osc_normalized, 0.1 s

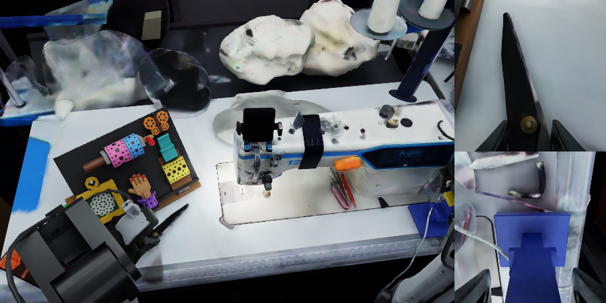R 220 -431 93, 1 -2 -100, -100 1 -1, 60. L 257 240 19, 37 -65 -67, -87 -50 1, 30. Camera -95 109 820, 58 -7 -81, -13 -99 0

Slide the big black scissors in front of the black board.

[0.000, 0.000, 0.000, 0.000, 0.000, 0.000, -0.23, 0.000, 0.000, 0.000, 0.000, 0.000, 0.000, 0.75]
